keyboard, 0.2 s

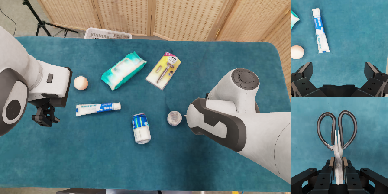R 259 772 222, 0 100 0, 2 0 -100, 12. L -248 554 184, 1 100 0, -6 0 -100, 85. Camera 854, 1 93 36, 100 -1 0

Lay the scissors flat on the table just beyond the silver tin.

R> a22 w23 x12
